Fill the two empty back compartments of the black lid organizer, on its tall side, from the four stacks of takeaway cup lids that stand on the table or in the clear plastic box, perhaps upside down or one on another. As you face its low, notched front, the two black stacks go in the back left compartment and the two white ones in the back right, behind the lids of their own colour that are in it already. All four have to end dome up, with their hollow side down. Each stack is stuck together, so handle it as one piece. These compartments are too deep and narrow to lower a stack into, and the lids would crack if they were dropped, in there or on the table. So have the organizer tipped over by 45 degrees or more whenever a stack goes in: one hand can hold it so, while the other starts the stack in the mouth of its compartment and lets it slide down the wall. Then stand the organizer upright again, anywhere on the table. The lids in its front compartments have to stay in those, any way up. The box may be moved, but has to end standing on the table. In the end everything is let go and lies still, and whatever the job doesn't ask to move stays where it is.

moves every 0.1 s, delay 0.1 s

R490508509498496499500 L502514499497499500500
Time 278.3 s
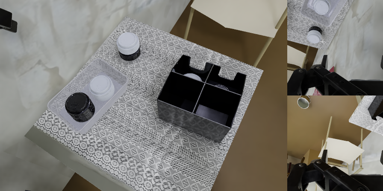C562 R596580307507588547401501513088e561535161 L420580332508588548401501515088e410536182

R480517517497492497500 L505528498494498500500
R463531533494484495500 L509551496489496500500
R451543546492478493500 L513568496485494500500
R443550555489471492500 L516579497483493501500
R441554559486467491500 L517583498482493501500
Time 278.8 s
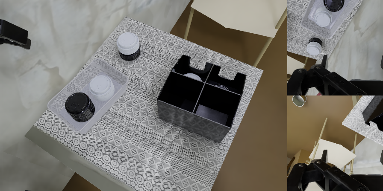C562 R585588314504590544400506499088e566529168 L422594329506592538401502512088e411532186

R444551558484461491500 L519585499482492501500
R449545558483457492500 L519585499481492501500
R455539556482454494500 L520585500481492501500
R459535554482453496500 L521585500481492501500
R465531548483452499500 L521583501483493501500
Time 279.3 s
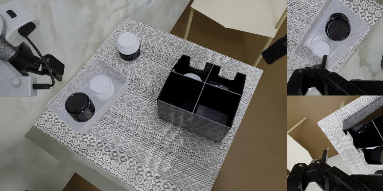C562 R564607330497597526415511449088e574513198 L426625326501599516400501504088e415518206

R469527541483452501500 L520581502485493501500
R473522535484451504500 L516566504489495501500
R476517532485451507500 L512552507493497500500
R477514530485451509500 L510531509497498499500
R478513529486451510500 L508515510
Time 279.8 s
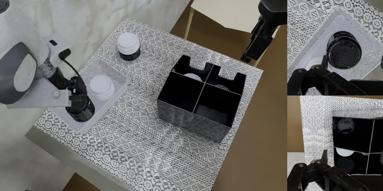C562 R553618340487599501459495409088e573509228 L430650324499600500400499498088e419509235

R479512527488452512460 L508503509
R480512526489452515460 L507498508
R482510524491453518460 L507496506
R485508522492453521470 L507496505
R488506521494454524480 L506497504
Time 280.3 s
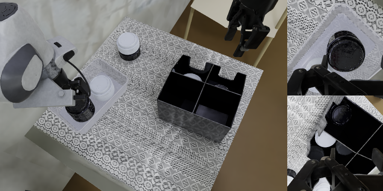C562 R546623345479595475519479404060e567515251 L430653326499600499400499498088e420509242

R489505520494455526489 L504498502
R488504519494455527500 L502499501
R487504519494456527500
R485512516494457527500
R484519513495459526500
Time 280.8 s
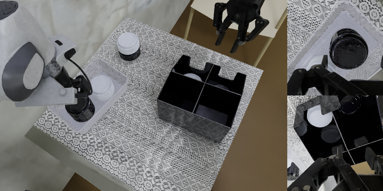C562 R543626348473584453572486432044e565525269 L432653327500600500400500497088e420509242

R485526508496472519500
R489529503498483512500
R494519502499492507500
R497506502500495505500e508507507
R499496505501498503500e509502503
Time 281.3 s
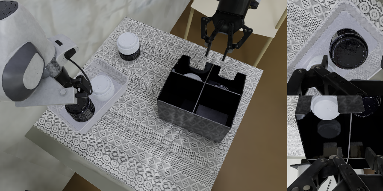C562 R539637348474576441590497456044e564536281 L432653327500600500400500497088e420509242

R501492506502498502500
R503493506
R502494504
R501496502
R501497501
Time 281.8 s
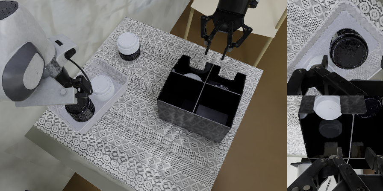C562 R539636350473576442590499457044e566536281 L432653327500600500400500497088e420509242

R501498499
R501499499
R501499498
R500499498
R500499498
R500499498
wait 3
R498508494 L500505501
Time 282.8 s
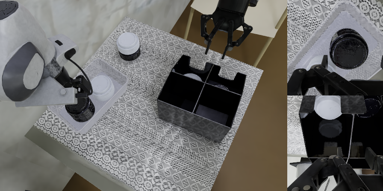C562 R539636350473577441591499458044e566536281 L432653327500600500400500497088e420509242

R497517489 L501511502
R494529481 L501520504
R491540476 L502530506
R489542473e505493494 L502533506
R487539472e507492493 L502534505
R489531476 L502533504
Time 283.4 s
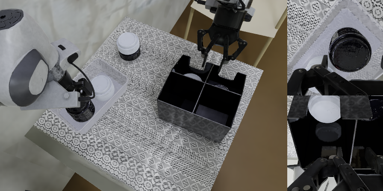C562 R536646344474575440591499459044e566536281 L432658327500600502400500497088e421509248

R493523480502503499500 L502530504
R497513487502503499500 L502526505
R499506493502503499500 L503522505
R500501497502503499500e508493494 L503516506
R500500499502503499500e508494494 L503511506
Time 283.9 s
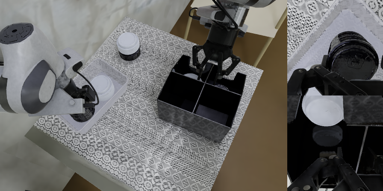C562 R534654338473575439591500459044e568536281 L432666327500600501400500496088e422510258

R501500499502503499500 L503507506
R501501499502503498500 L502505506
R500501498502502498500 L502505505
R499500498 L502505504
L501504503
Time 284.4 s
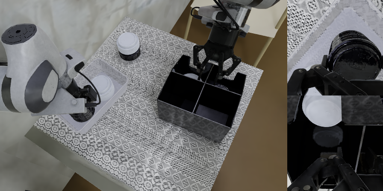C562 R534653338472576441591500457044e569535280 L432668328500600500400500496088e423511261

L500503502
hold
R501501501
R501501501 L498499499
R501501501 L498498499
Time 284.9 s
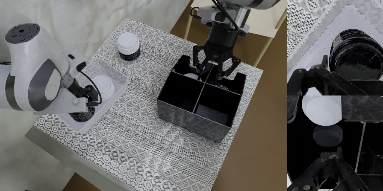C562 R534653337473577442590500457044e569534279 L433669329500600500400500497088e423512263

L498498499
L499498499
L499498499
L500498499
L500498499
R499501501500500500460 L500498499500500500460
R499501501500500500460 L500498499500500500460
R499501501500500500460 L500498499500500500460
R499501501500500500470 L500499498500500501460
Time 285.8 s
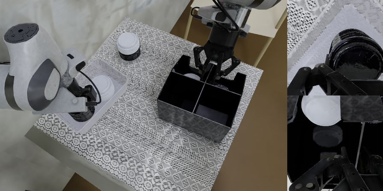C562 R534653337473577442590500457025e569534279 L432669329500600500400500497078e423512263

R499501501500500500480 L500499498500500501460
R499501501500500500490 L500499498500500501460
L499499498
L499499498
hold
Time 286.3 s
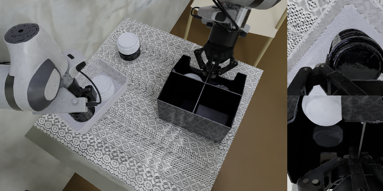C562 R534653337473577442590500457004e569534279 L432669329500600500400500497078e423512263

hold
hold
hold
hold
hold
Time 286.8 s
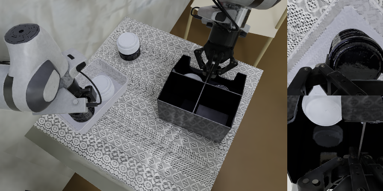C562 R534653337473577442590500457004e569533279 L432668328499600500400499497078e423511262

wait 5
R500493501501500499496
R500486501503500499496
R503474501510509494496
R507462500517518490496
R512454495520526486496
R516449486521532485496
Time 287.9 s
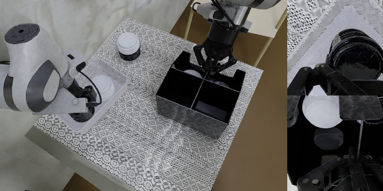C562 R534652341473583451587499450004e569530275 L432668328499600500400499497078e423511262

R518451478519536484496 L500489500
R519456473517538484496 L500477500
R519462471515539484496 L511455502498495497490
R519467472513539483496 L523437505496491493490
R521471474511539482496 L543427508493484488490
